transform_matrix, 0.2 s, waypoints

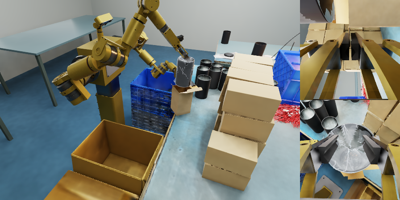R 564 -99 351, 53 36 -77, 56 -83 0, 47. L 609 -54 170, 63 -78 1, 1 0 -100, 3. Camera 695 -1071 736, -28 78 -56, 94 34 0
right matrix: 0.636 0.559 0.532 0.564 0.428 -0.829 0.360 -0.099 0.643 -0.001 -0.766 0.351; gripper: 0.047
left matrix: -0.775 0.008 0.632 0.609 -0.632 -0.002 -0.775 -0.054 -0.005 -1.000 0.006 0.170; gripper: 0.003

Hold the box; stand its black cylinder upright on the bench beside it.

right matrix: 0.636 0.558 0.533 0.563 0.427 -0.830 0.360 -0.098 0.643 -0.001 -0.766 0.354; gripper: 0.088
left matrix: -0.775 0.003 0.631 0.609 -0.631 0.009 -0.775 -0.055 -0.009 -1.000 -0.005 0.164; gripper: 0.001
